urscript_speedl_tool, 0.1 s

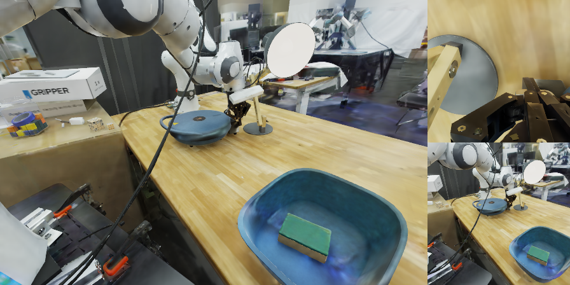R 97 353 819, 13 99 11, -92 16 -35, 0. Camera 423, -3 48 88, 100 6 0

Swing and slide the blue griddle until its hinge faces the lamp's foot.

speedl(in_tool([-0.006, -0.009, 0.001, 0.00, 0.05, -0.05]), a=5)
rq_move(254)
